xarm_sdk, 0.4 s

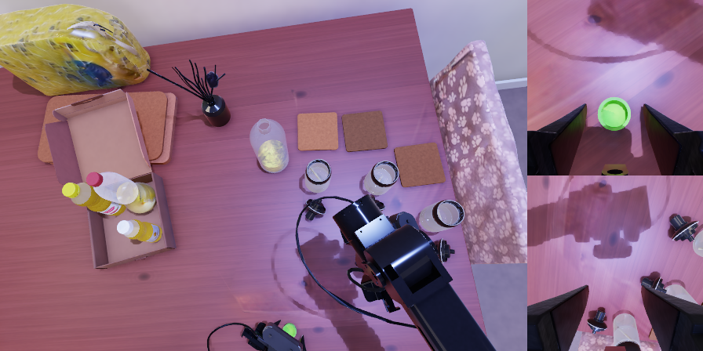R 309 -109 185, 1 3 -100, 95 31 2, 56. L 147 36 17, 43 -26 -86, -51 -86 1, 58. Camera 298 -5 851, 25 12 -96, 1 -99 -12
right.set_servo_cartesian([308.5, -108.8, 185.2, 178.7, -1.4, 108.1])
right.set_gripper_position(537)
left.set_servo_cartesian([147.1, 35.5, 17.4, 179.5, -30.3, -30.6])
left.set_gripper_position(562)

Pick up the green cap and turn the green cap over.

right.set_servo_cartesian([308.5, -108.5, 185.2, 178.7, -1.3, 108.2])
right.set_gripper_position(543)
left.set_servo_cartesian([146.8, 36.8, 16.7, 180.1, -30.0, -31.0])
left.set_gripper_position(0)
